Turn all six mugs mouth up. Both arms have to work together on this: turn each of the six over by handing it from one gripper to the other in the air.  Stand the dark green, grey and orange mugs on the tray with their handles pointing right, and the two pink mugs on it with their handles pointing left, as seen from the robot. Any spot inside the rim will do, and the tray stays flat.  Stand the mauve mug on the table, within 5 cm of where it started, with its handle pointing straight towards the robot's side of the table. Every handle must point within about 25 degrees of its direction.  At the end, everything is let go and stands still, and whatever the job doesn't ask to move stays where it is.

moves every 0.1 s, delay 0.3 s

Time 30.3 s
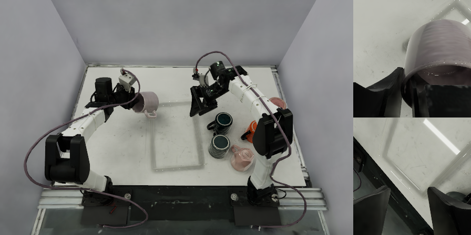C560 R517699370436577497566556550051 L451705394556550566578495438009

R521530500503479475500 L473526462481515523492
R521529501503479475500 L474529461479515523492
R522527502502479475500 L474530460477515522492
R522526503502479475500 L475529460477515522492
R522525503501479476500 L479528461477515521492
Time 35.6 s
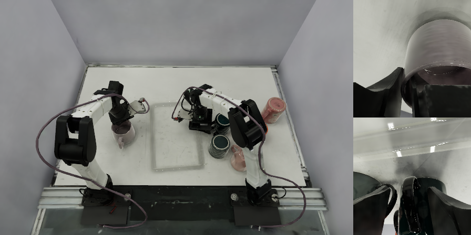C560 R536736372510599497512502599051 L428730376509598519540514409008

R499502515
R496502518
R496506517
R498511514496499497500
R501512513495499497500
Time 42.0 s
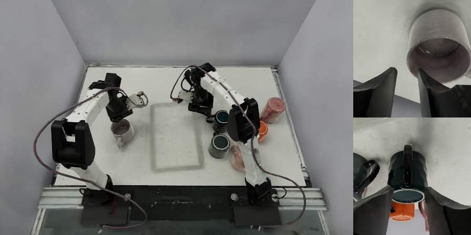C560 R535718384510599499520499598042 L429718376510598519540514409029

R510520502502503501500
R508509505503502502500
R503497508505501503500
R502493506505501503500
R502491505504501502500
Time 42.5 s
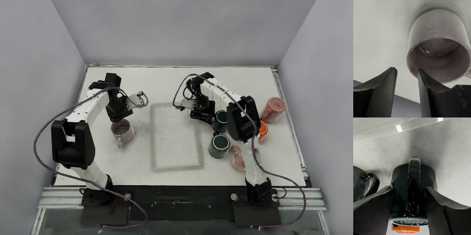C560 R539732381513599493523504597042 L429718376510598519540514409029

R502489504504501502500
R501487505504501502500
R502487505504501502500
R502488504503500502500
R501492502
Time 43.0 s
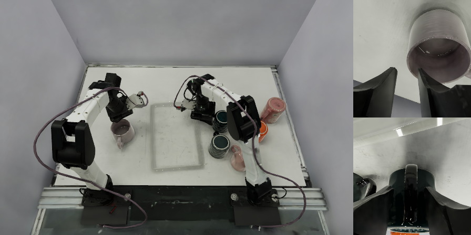C560 R539734382513599494523503597042 L429718376510598519540514409029

R500497501501500501460
R500501499499499500460
R500503498499499499472
R501503498499499499487
R501503499499499499486
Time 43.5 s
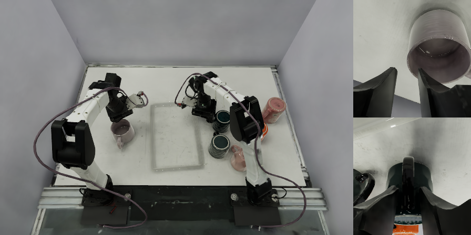C560 R539730383510599497525500597021 L429718376510598520540514409029

R500503498499499499486
R500495498
R500487498
R500472500500500501490 L502499500499499499500
R499458502501501503490 L503498499497497498500
R498458503502502503490 L504498499497497498500
R498457507505504508490 L509497495493494495533
R499459507506506512490 L515496490489490493533
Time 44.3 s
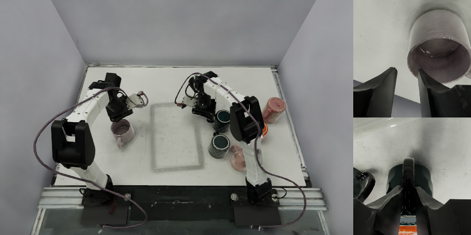C560 R539728383509600497524501597014 L429718377510597520540515410029

R496456511509508517490 L521493488486487490522
R491450516513509522490 L525492485483484488500
R483448517516509525490 L528493482481483486500
R477450516517510527490 L529493480480482486500
R471455513516510527490 L530493480479481485500
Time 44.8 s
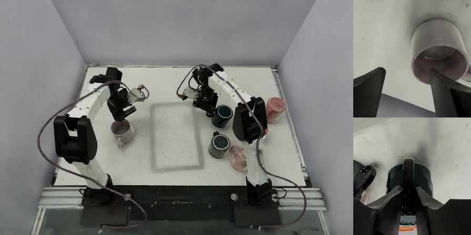C560 R538719386499600500528500596014 L432715379514598517548508413061

R469461508514511528490 L531492479478481485500
R467463506513511529490 L532491481477481485500
R466462505514512530490 L532491481477481485500
R465459505515512531490 L534490482476481484500
R464456506516511533490 L534489481476481484500
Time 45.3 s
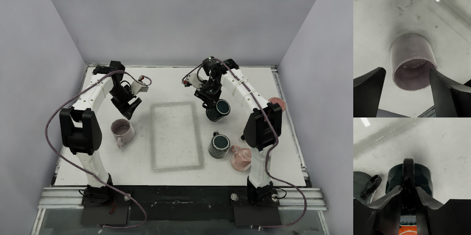C560 R533706387474595516537495593014 L441712379528596505564485424061

R463455506517510534490 L534487483476481484500
R462454506517510535490 L535486484475481484500
R462454506517509535490 L535484486475481484500
R462451505517508536490 L535483487475481484500
R462450505518507537490 L535482488474481484500
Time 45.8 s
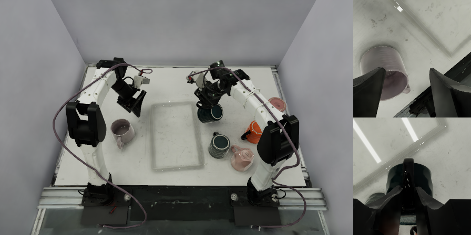C560 R526700382453583529550498586014 L451710378544590494573460444061

R462447503518506538490 L535480489474481484500
R462445502519505538490 L534479492474482484500
R462441500519503539490 L534478493474482484500
R464437500520503539490 L533477495474483484500
R466434499521502540490 L533476496474483484500
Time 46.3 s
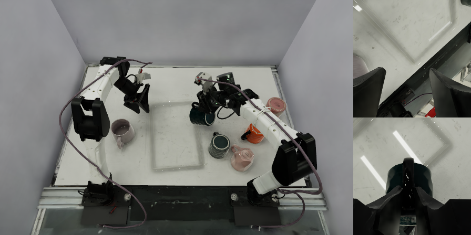C560 R521697377437564544561506579014 L462706379560579486574439472061

R469431498521502540490 L532475498473483484500
R471429496522501540490 L531474500473483483500
R474427495522501540490 L530474502474484484500
R478430499521500533490 L522479500480489487500
R482429498521500532490 L521479502481490487500
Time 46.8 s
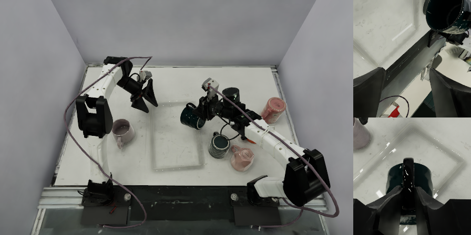C560 R515694372426538555564519574014 L472701380575564482565424502061

R486430499520501529490 L518481503484492489500
R488434497519501527490 L516483503486492490500
R490438498517500522490 L512487502489495492500
R491441501516499519490 L508490499492497494500
R493445502515500516490 L505492497494498495500
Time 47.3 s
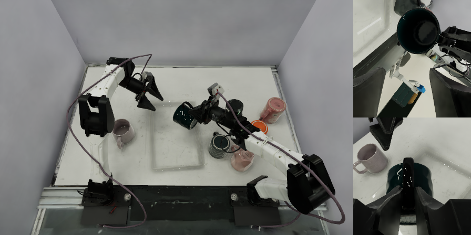C560 R511689369421515559561529574014 L479696381584551481554420526061

R494449502514500514490 L504494497495499496500
R494453502513500512490 L504494497495499496500
R494454501513499512490 L504494497496499496500
R494455501513499511490 L503495497496499497500
R496458502513499510490 L502497497497500498500
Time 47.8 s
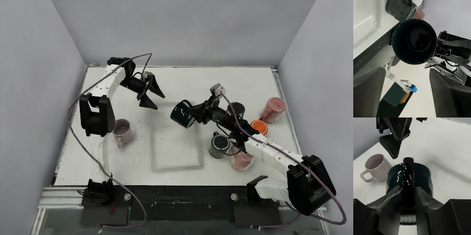C560 R510685368420507560559531575014 L480694382586547482551420531061

R497464502512499508490 L501499497
R498470503510500506490 L500501497
R498476503508500504490 L500502498
R499482502506500503490 L500502498
R499489501504500502490 L499502498
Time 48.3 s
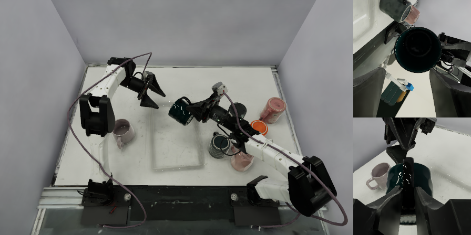C560 R509679368420498560556531576014 L481692382588544482548419533061

R500496500 L499502498
R500502500 L499502498
R500504500 L499502499
R500504500
R500504500
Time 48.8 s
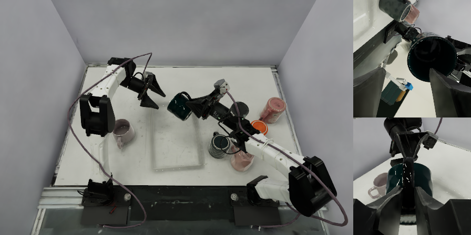C560 R509673369420491559555528579014 L481692382588544481548419534061

R500504500
R500504500
R500503500
R500503500
R500503501
R500504501
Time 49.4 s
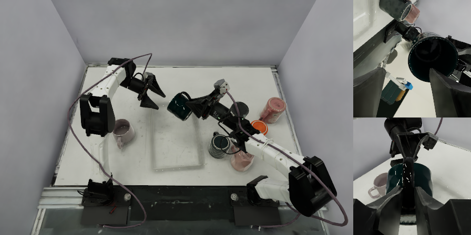C560 R509673369420491559555528579014 L481693382588544481548419534061

R500503501
R500503501 L509501495
R500503501 L517501490
R500503501 L526502484
R500502501 L532494482505499499500
L530486484508498498500
L527484489510497497500
L522486496509497497500
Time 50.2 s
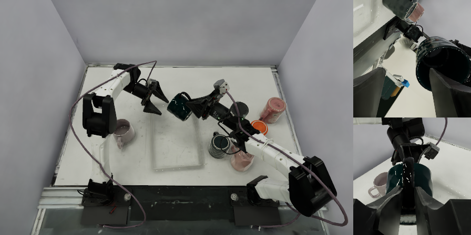C560 R509673369420491559555528579014 L486699377587544476550423540061

L519490499507497497500
L514491502506497498500
L511489501506497498500
L508486502506498498500
L505484503507498498500
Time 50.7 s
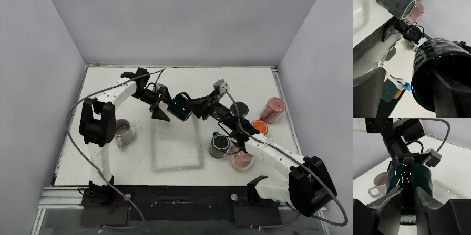C560 R509674369420492559555528578014 L495699370587544477549421537061

L504485504507498498500
L503486503506498498500
L503486502506499499500
L503486502505499499500
L502487502505499499500
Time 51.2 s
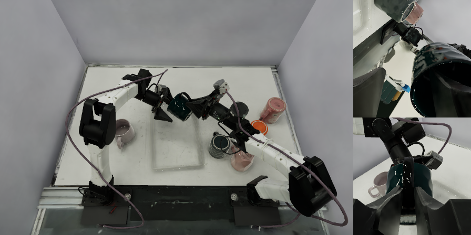C560 R509674369420492559555528578014 L497699370587543478548421538061

L502491502504499499500
L501496502503499500460
L500501502501500500460
L500504501499500501460
L499504500499500501477
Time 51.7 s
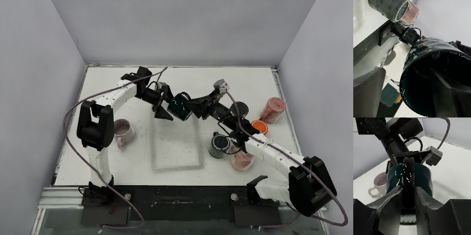C560 R509674369420492559555528578014 L497695370589543481547418534055

R500502499 L500504500499500501482
R500505498 L500502499499501500492
R500505499 L500501500501502499492
R500505499 L500501500501502498492
R500505499498500500534
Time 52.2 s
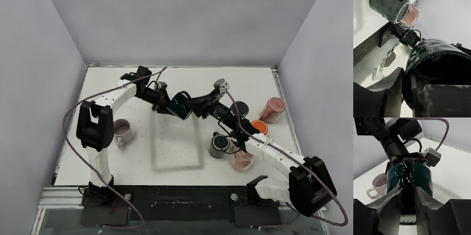C560 R509673369420491560556526579014 L497695370588544482548420536009

R501505500498500500534 L501501501502502498493
R501505500498500500530
R501509500497500498500 L501497501
R501511500497500497500 L501493501
R501511500497500497500 L501492501
